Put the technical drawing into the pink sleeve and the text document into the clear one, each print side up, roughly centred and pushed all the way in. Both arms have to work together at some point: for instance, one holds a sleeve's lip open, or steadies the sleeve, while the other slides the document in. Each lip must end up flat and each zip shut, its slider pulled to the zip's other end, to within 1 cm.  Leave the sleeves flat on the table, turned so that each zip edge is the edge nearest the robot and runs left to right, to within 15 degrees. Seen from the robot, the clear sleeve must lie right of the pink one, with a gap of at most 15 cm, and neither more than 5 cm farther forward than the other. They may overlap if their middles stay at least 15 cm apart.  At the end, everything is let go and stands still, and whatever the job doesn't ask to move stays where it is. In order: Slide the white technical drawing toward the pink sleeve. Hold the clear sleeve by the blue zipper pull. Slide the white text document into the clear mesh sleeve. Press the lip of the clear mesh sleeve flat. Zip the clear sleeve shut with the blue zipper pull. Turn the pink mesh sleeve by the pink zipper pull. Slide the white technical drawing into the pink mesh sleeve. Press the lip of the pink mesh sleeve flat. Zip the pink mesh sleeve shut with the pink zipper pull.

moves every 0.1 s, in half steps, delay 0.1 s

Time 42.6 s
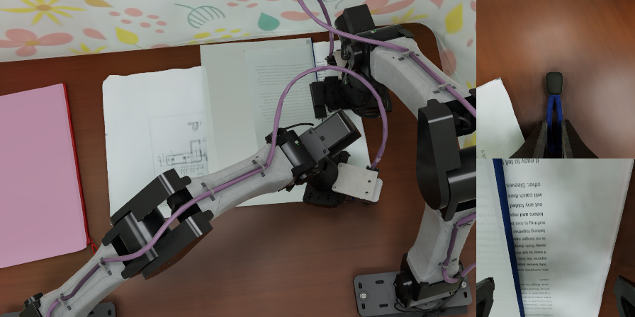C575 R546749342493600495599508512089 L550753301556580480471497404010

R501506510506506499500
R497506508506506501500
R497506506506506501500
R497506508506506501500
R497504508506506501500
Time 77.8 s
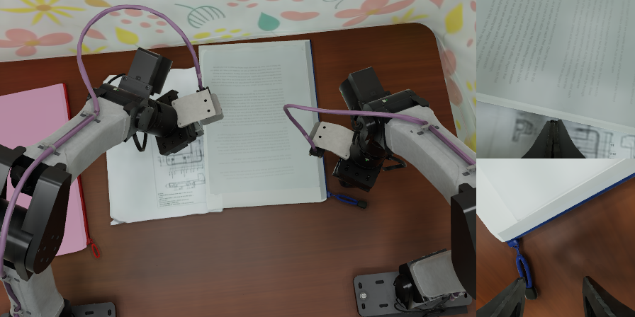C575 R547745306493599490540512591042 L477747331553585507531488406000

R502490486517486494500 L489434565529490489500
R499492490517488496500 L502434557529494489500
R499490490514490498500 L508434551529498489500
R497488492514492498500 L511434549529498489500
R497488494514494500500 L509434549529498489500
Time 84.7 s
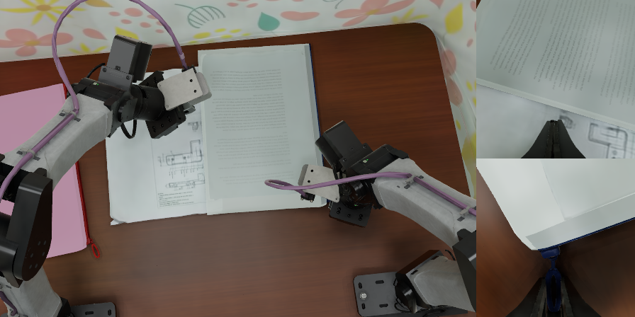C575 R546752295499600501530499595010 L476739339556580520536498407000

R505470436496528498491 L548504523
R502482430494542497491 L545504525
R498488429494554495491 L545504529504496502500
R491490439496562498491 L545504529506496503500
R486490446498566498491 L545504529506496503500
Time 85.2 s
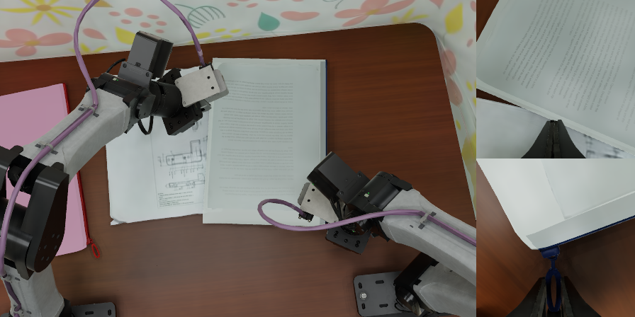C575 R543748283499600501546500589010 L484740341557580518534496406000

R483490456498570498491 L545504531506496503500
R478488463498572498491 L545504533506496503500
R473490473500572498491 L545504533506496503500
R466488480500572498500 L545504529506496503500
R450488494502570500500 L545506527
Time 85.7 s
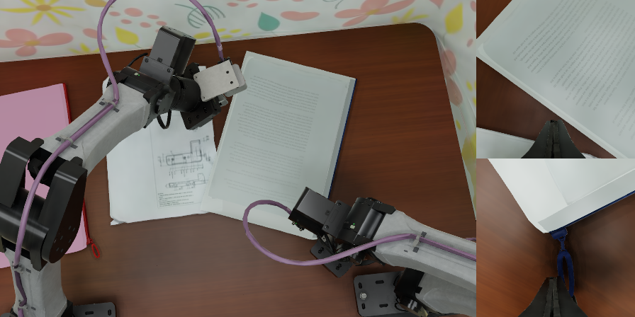C575 R540749275502600499572500570000 L491740344557580518535497406000

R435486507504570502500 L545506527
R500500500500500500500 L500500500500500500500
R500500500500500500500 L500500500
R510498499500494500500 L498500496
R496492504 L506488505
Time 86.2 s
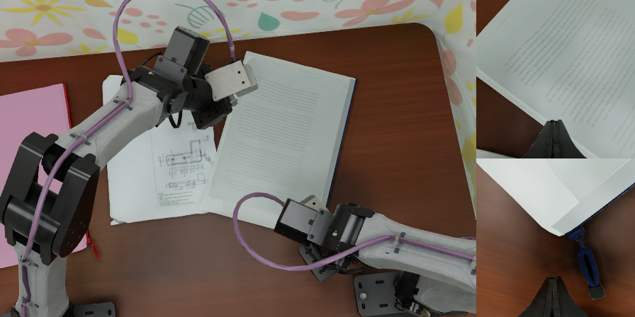C575 R537750273504600496583498555000 L494742344556581517535496406000

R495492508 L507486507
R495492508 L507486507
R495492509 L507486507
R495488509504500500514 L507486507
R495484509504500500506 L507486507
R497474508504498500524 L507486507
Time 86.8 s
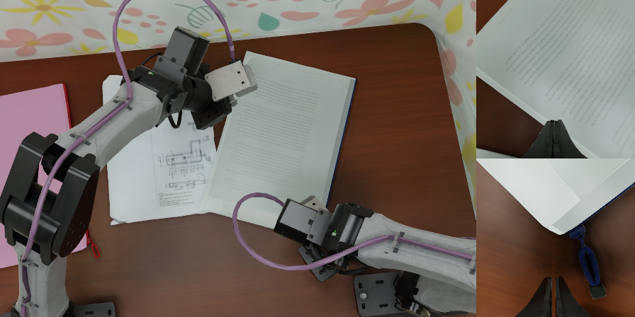C575 R536749273504600496583499555008 L494742344556581517535496406000

R501466508504496500519 L505488507
R506466515504484502524 L503488506
R512472519506472503512 L502492504
R512482517504472500506 L502494504
R514488516506468501500 L502494504
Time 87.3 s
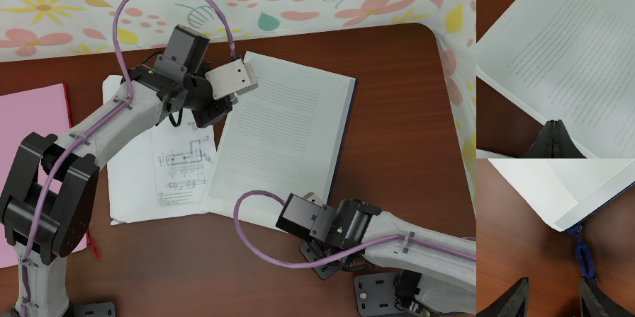C575 R536746274502600497579500561037 L495741344556581518535496406000

R512492519506468501500 L502494502
R514492522508466503500 L500496502
R514496520506470501500
R516498518508468501500
R518500516506468499500
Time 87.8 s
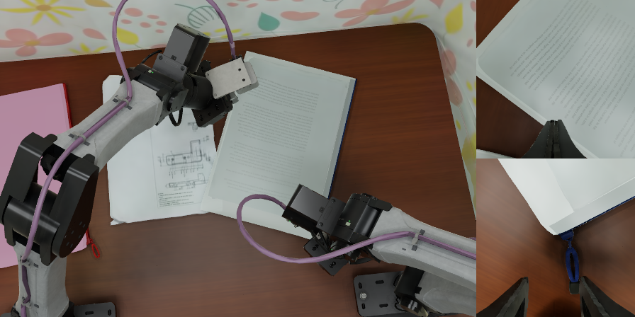C575 R537745276500600498569501572037 L495741345556580518535497406000

R517500514506474499500
R511500511506482499500
R509500507504488498500
R509500507504492498500
R508500505504494498500
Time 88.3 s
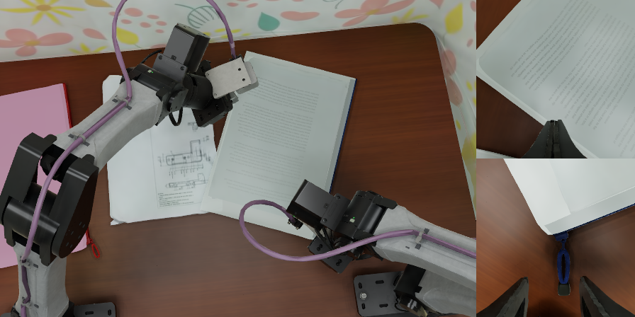C575 R538745277500600499562501578037 L495741345557580518535497406000

R508500505504494498500
R506500505
R506500503
R504500502
hold
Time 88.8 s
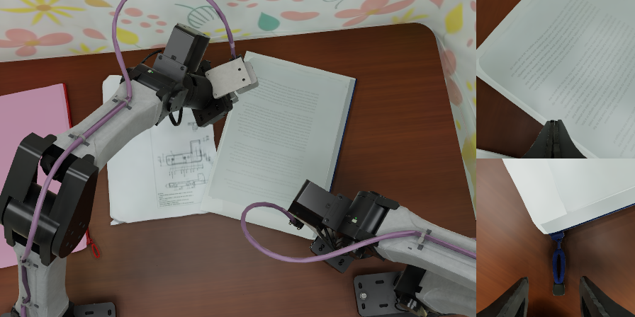C575 R539745278500600501560499580037 L495741345557580518535497406000

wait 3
R502506498
R504512496
R508524497
R506528499498500502500
R500522502
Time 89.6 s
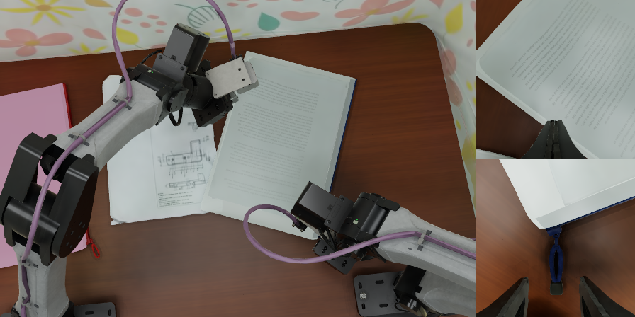C575 R541747277502600500560498580037 L495741345557580518535497406000

R494520503
R492520503
R492520501
R492520501
R490520503
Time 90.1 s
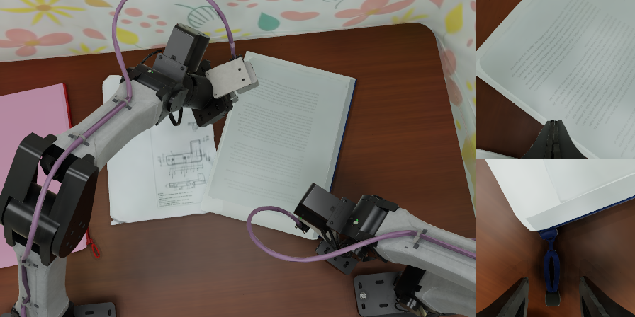C575 R542751277502600500560499580037 L495741345557580518535497406000

R490518503
R490516503
R490514503
R492510501
R492508501
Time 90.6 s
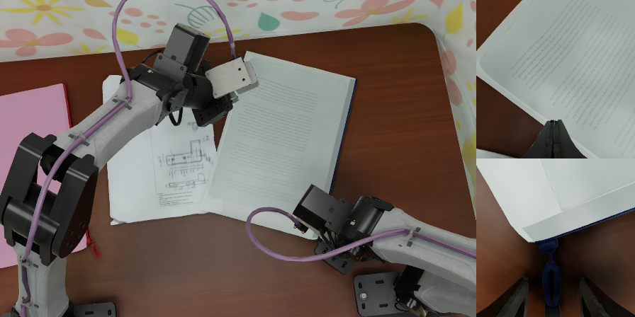C575 R542753277502600500560499580037 L495741345557580519535497406000

R494506499
R496506500
R496506500
R496506500
R496506500
R496506500
R496506500500500502463
R496506500500500502463
R496508500500500502484
R498506498498500500491
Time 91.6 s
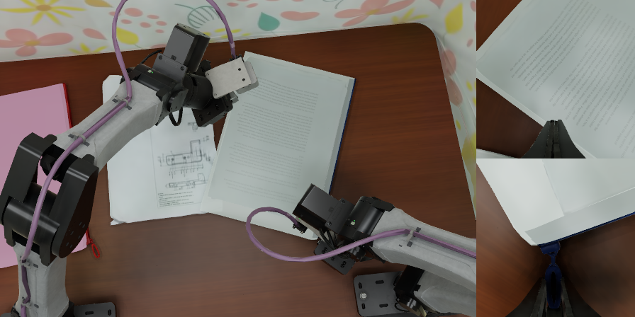C575 R541753277501600500560499580010 L495741345556580518535497406000

R500506498498500500491
R500506498498500500491
R500506498
R500506498
R500506498
R500506498
R500506498
R500506498
R500506498
R500506498
R500498498 L504500500
R500490498 L506500503
R496476496498506500491 L511500505
R493464493500510500491 L517498510502500500500
R481462486500524500491 L523498513
R470466482500538502491 L526498517
R462476480500550500491 L526504517500498500500
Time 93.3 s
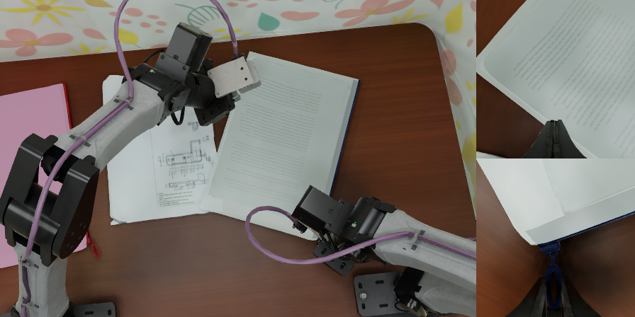C575 R540751276500600500563499578010 L497739345557580520534499406000

R460480483498560500491 L523516515
R457484489498564500491 L521526510496496502500
R452484497500568502491 L523532509494496503500
R445484504500568502491 L523530511496496504500
R437484509502566504491 L526524515
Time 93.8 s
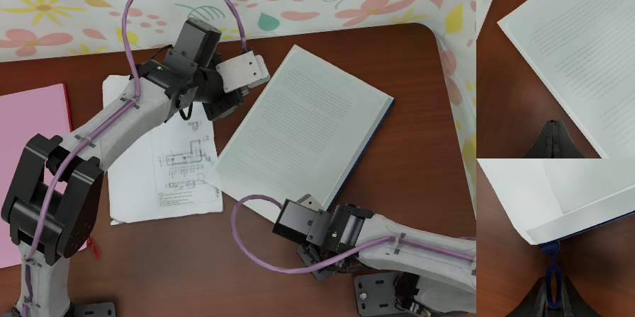C575 R534749274503600499583498555010 L500737347557579522534502406000

R426488518502566504491 L524524515
R419490523503564506491 L524524515
R414492533503564506491 L521530512494496501500
R415492537503564506491 L519536508494496503500
R418492545502564504491 L513550506492498503500
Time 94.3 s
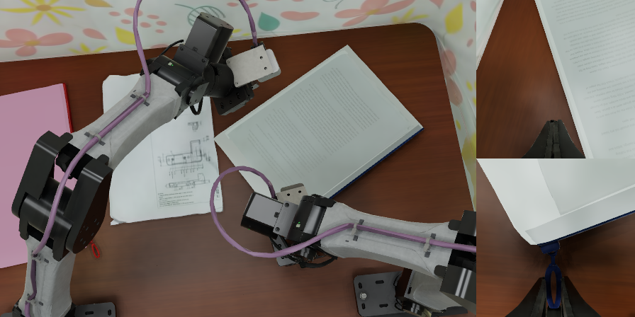C575 R522749278503600499597497522010 L505736350558578524534503406000

R424492550502562504491 L513558506494498503500
R445492538502548504491 L509552507494498501500
R456492535502542502491 L509548507
R462494532502538502491 L508546505
R460494536500536500491 L506550503
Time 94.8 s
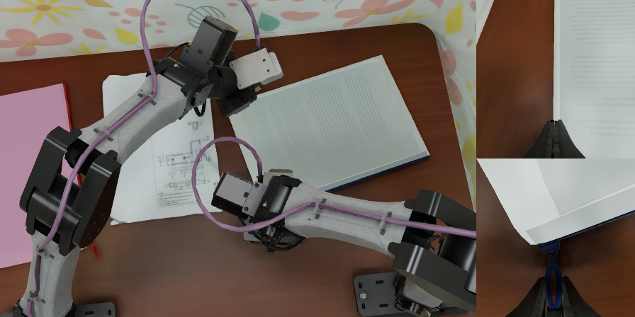C575 R511750286502600499600498491010 L506740351557578524534503406000

R468492531500530500491 L504552500494498501500
R475496523500526500491 L502556496492498503500
R484500518500522500491 L502558496492498503500
R486502515500520498491 L503556494492498503500
R484502516500518500491 L501556494492498503500
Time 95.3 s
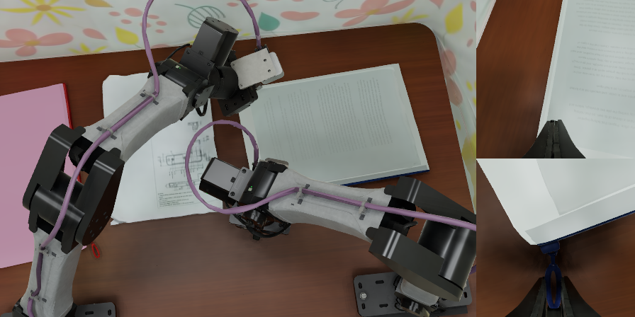C575 R507751291502600499598498478010 L506742352558578524534504406000

R482502514500514502491 L501558494492498503500
R487504511502510502491 L501560494492498503500
R489504507500508500491 L501558494492498503500
R491500505 L501556494492498503500
R491498505 L501550494492498503500
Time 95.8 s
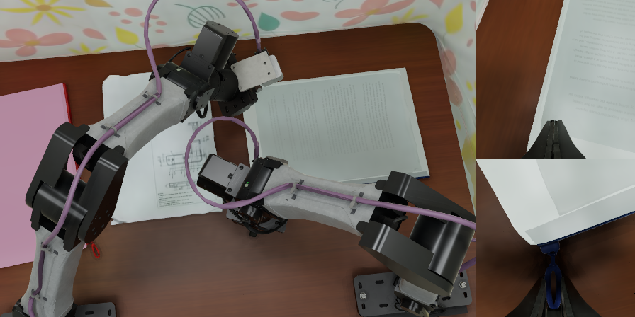C575 R506752292502600499597498475010 L506745352558578524534504406000

R492496503 L501546494492498503500
R492494503 L501546492492498503500
R494494503 L501546492492498503500
R496496504 L501546492492498503500
L499540492492498503500
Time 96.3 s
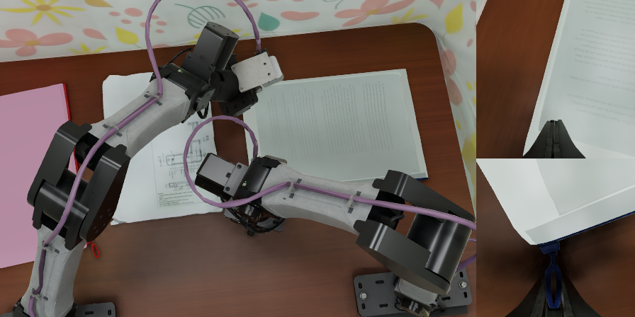C575 R505752293501600499596499473010 L506747352558578524534504406000

L499524494494498503500
L500504500
L502496502
L502496502
L502496502
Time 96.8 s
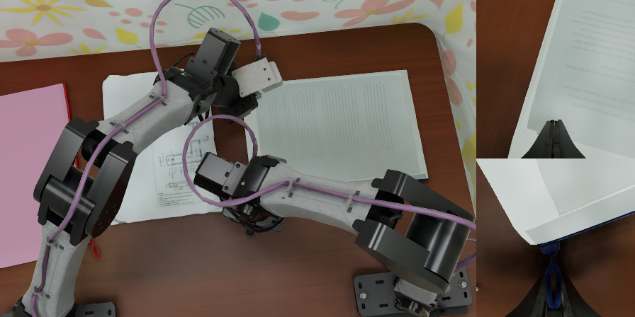C575 R505752293501600499596498472010 L506751351557579522535501406000

L500496502
hold
hold
hold
hold
hold
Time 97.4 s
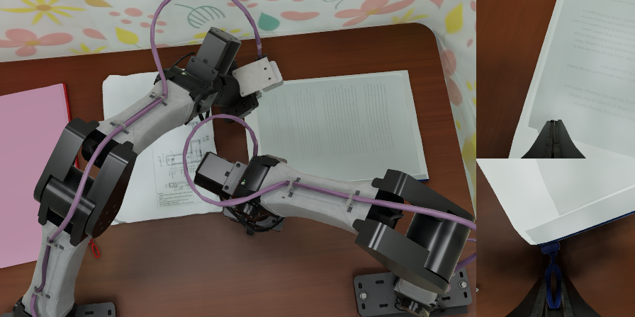C575 R505752293502600499596498472010 L506751351556580522536501407000

L500502500
hold
L500504500
L500504500
L500506500
L500504500
L500504500
L500504500
hold
L500504500
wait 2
L500504500
L500506500
L500506500
L498508498
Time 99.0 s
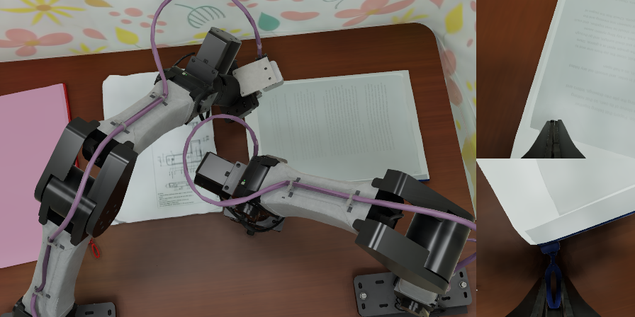C575 R505752293502600499596498472010 L507751351556579523536501407000

L498508496
L498508496
L496508496
L496508496
L497508494
L499508494
L497508494
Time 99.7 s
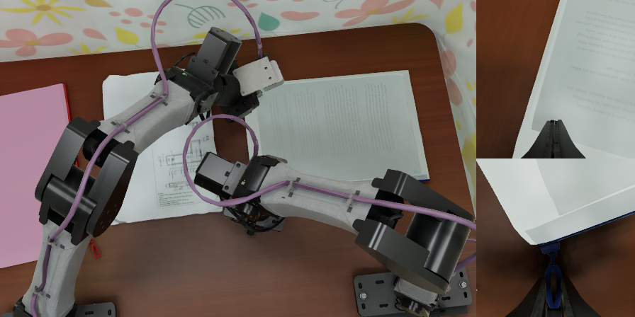C575 R505752293502600499596498472010 L507751352557579523535502407000

L497508494
L497508494
L497508494
L497508494
L497508494
L497506494
L497506494
L496506496
L497506494
L496506496
L496506496
L496506496
L496506496
L496506496
L496506496
L496506496
L496506496
L496506496
R506500501 L498504496
R514500502 L498504498
R536500502 L498504498
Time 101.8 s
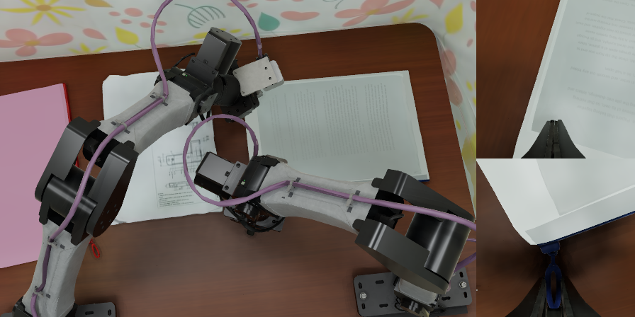C575 R505752293502600499596498472010 L507751352557579523535502406000

R560500505
R584494507
R596492509
R588494508
R588496508
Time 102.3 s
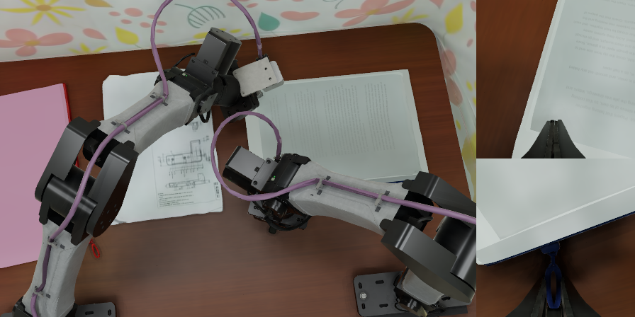C575 R517753294501600498596499473010 L507752351557579523535501406000

R588496508
R590496508
R590496508
R590496508
R588496508
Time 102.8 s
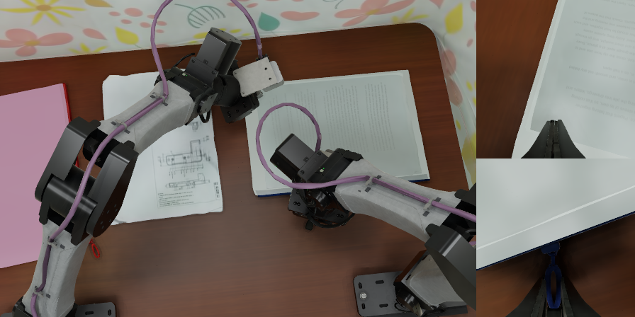C575 R536753296501600498596499472010 L507752351557579523535501406000

R590496508
R590496508
R586496508
R588496508
R587496510
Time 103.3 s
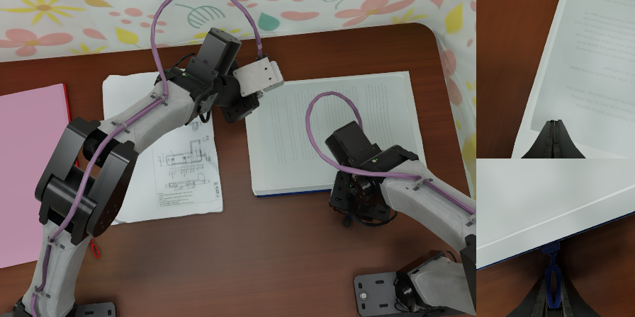C575 R552752297500600497596499472010 L507752351557579523535501406000

R585498512 L498504500
R585498512504496500491
R587498514506496501491 L498504502
R583498515506496499491 L498502502
R573496516508494499491
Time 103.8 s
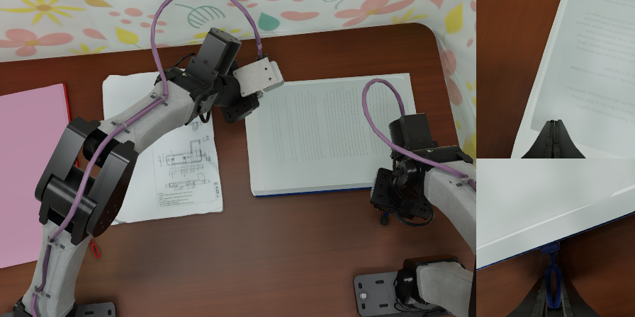C575 R569753297500600496595499470010 L507752351558579522535501406000

R560496519508494499491
R552496518508494499491
R542496519508494499491
R532496520506494499491
R528494521506494499491
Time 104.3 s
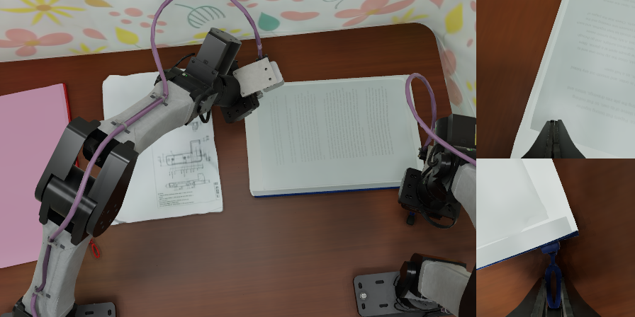C575 R580753298500600496595499469010 L507752351558579522535501406000

R524494523506494499491 L498502502
R524494521508494499491
R524494521508494499491
R522492521508494499491
R520492518506496499491
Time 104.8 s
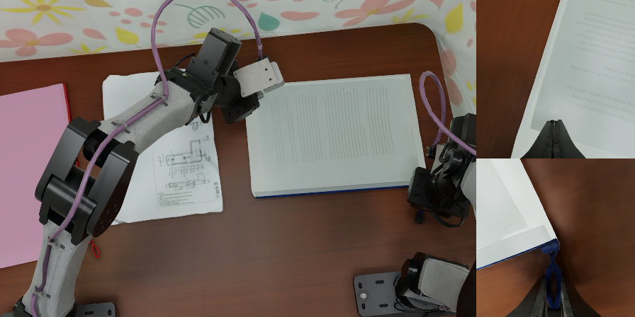C575 R584753298500600497596499471010 L507752351558579522534501406000

R518492518506496501491 L498502502
R512494517 L498502502
R508494517 L496502504
R506494515 L493502505
R506492515 L495502506
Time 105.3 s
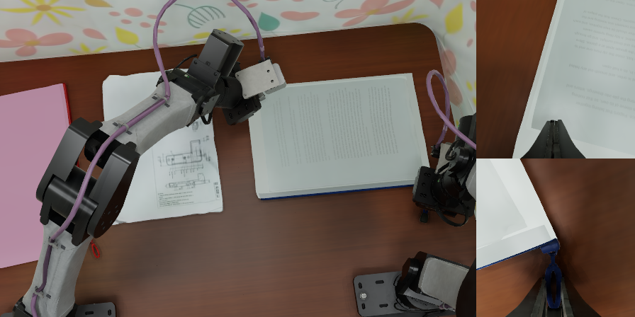C575 R586753299500600497596499472010 L508752350558579521534500406000

R506492515 L495502506
R505494513 L495502506
R503496510 L495502506
R501498506 L495502506
R499498506 L495502506
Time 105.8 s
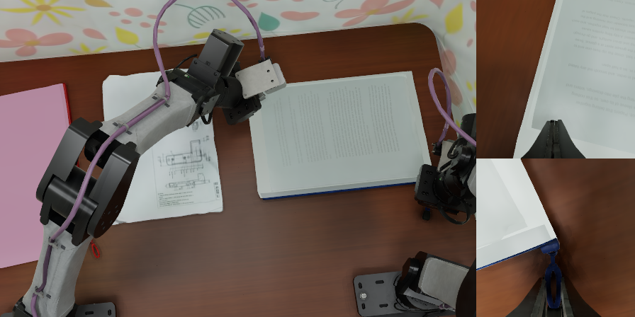C575 R587752300500600498596499474010 L508752350558578521534500406000

R500498504 L495502506
R498500504 L495502506
R498500504 L495502506
R498500504 L495502506
L495502506
L495502506
L495502506
L495502506
R498502502500502500514 L495502506
R498504502 L495502506
R498506500500502500524 L495502506
R501508494498498500514 L496502504
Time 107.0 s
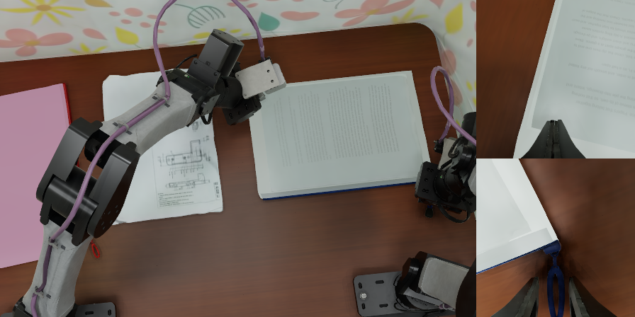C575 R587752302500600501596501471028 L508752350558579521534500406000

R501508490496496498507 L496500504
R500508486494494497500 L496498504
R500508484492494497500 L498486502
R500508482492494497500 L500472500
R502496482492494497500 L500444500
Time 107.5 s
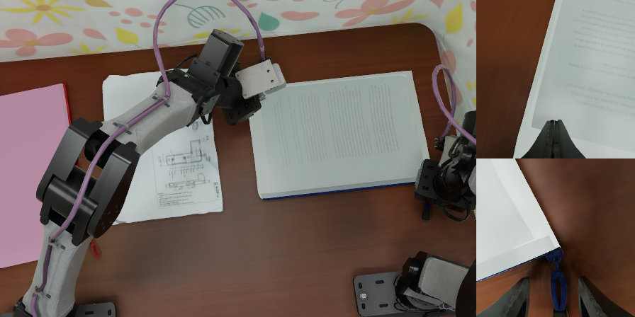C575 R587752303499600502595501470035 L508752350558579521534500406000

R502482484492496497500 L500416500
R496456485494496497500 L491402491500492500514
R489432493496496498500 L488388485500488496506
R466424502 L483392476501480492500
R444434498494496497500 L481396472503474488500
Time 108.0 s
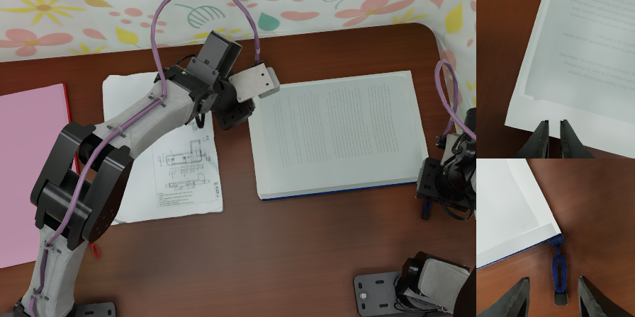C575 R586746303499600503596501471035 L501751345548586516539496408005

R439452489490500499500 L490398483508472485505
R437458487490506499500 L493404489510470483506
R434458493492508499500 L496406496510470481505
R430456500496508500500 L495410493510470481500
R427460504498508504505 L497408494512468479500
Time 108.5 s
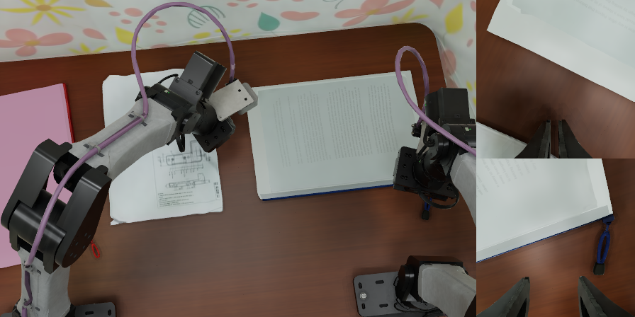C575 R572737305499600500597501476035 L490751333537592515556491418005

R425466508497506510505 L495412493512468481500
R423474507496504514500 L497414494512468481500
R418482513496502520507 L498416496512468481507
R414486516497498526507 L497422492510468481507
R411486522499496530500 L497426490510468481500
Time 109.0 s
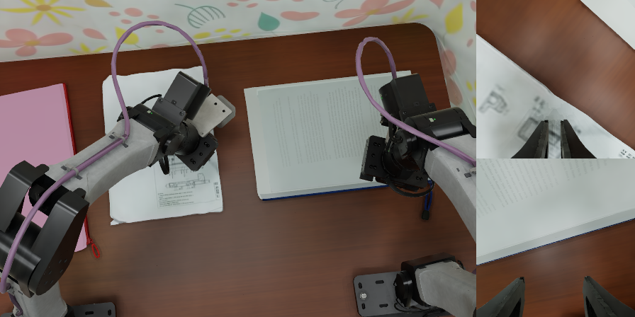C575 R555732308491600499597509478046 L478750323528595515574489434012

R406486528502492534507 L497428488510468481500
R402486533504490537507 L495430489510466483500
R402486533506490537500 L497432490510466483500
R399484537506490537508 L495436489508466483506
R397482537508488539508 L491440487508466483506
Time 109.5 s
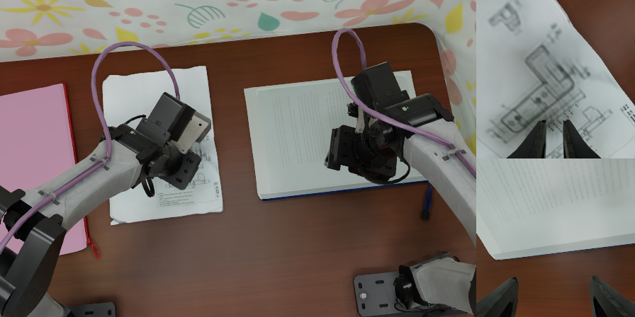C575 R539731312472596497595527483056 L469749313520597513587489451014

R401482539508488539500 L493444487508468483500
R399482539508488539507 L491444487508466485500
R397482539507488541507 L489446487508466485500
R399480537508488539500 L489450489508466485500
R397478539507488541508 L487452487506464485507
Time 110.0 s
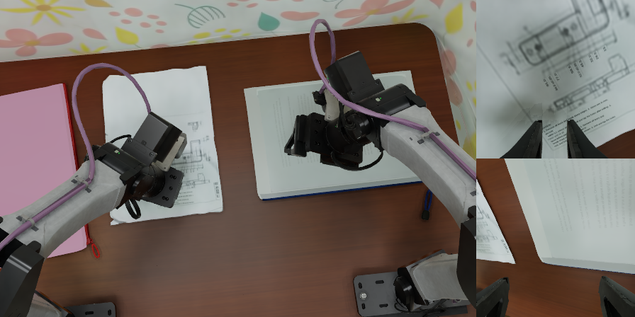C575 R524731317455589496589544489067 L461749303514599510594490468017

R395478540507486541508 L483456488506462487507
R399478539507486541500 L485458490506464487500
R397478539509486541507 L483460488506464487500
R397476537509486543507 L481462486506464487500
R399474537509486541500 L483464486506466487500
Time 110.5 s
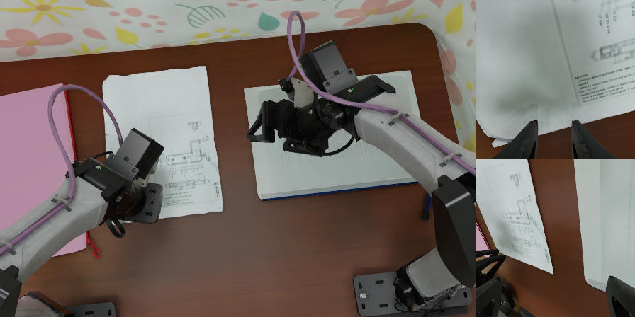C575 R508731323438578493579561495079 L451749293507600503599493489024

R397476539509484543507 L482466484505464489506
R395476538509484545507 L478470481505462491506
R406476534509486541500 L483472488505464491500
R419486525510488535500 L478474483505462491500
R431492518509490527500 L478476483505462491500
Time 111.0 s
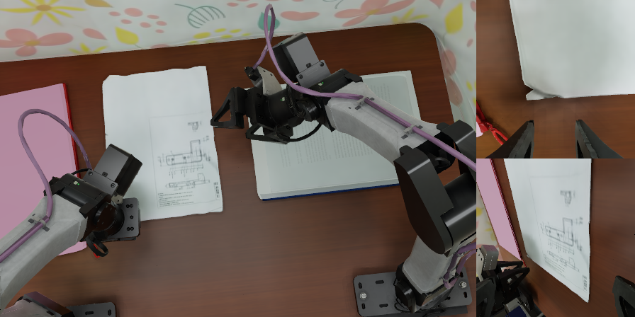C575 R492732328424565490565576500087 L442749283503600497599498511029

R442496516509492523500 L481476486507466491500
R454498513508494517500 L487476492507470491506
R465496510509496513500 L492478501509476491506
R471496507507496511500 L495480506509478489500
R473496505507496509500 L501480510511482489500
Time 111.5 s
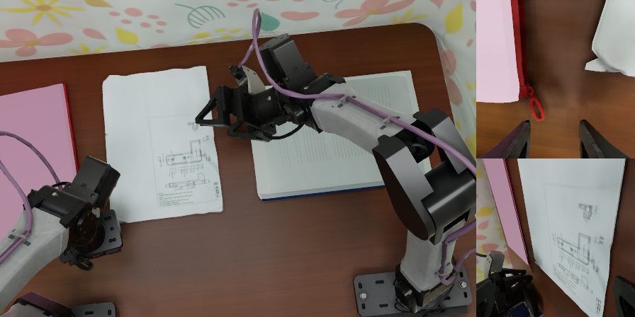C575 R485734330420559489559581502087 L433749274500599489595504531035

R477498503505496509500 L504480515513484489500
R480500502505496507500 L508482517515486488500
R482498502505496507500 L513482524517490488500
R484496500505496507500 L513482526517490488500
R484496500505496507500 L513482526517490488500
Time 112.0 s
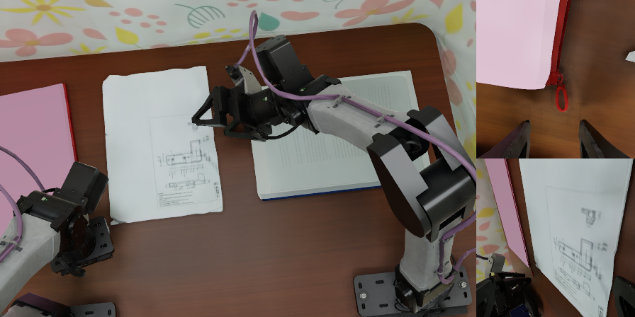C575 R484735330419558490558581503087 L430749270499599485593506536035

R486498500505496507500 L509482523517488488500
R486498498504496504500 L511482525517490488500
R486500498504496504500 L517482530519492488500
R488498497504494504500 L520482534519496488500
R488498499504496504500 L520484534519496488500
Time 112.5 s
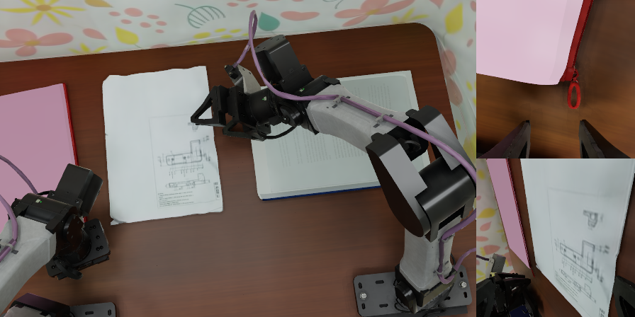C575 R483735331419557490557582503087 L429749269499599484591507540035

R490496499504496504500 L522482537519496488500
R492494501504496504500 L522482537521496488500
R494494501 L520484534519498488500
R496496502 L519488530515498490500
R498496502 L515492524509500493500
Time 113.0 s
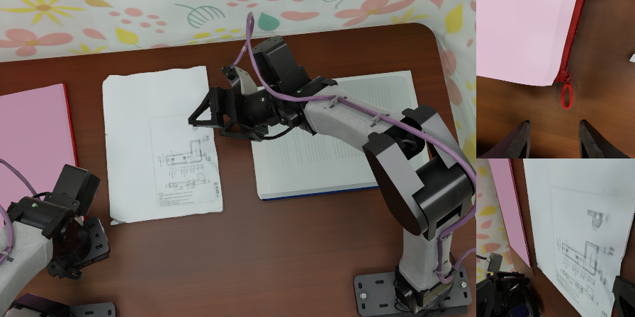C575 R482735330418556489556583504087 L430747271502599489591503542035

L510496515507500495500
L505498509
hold
hold
hold
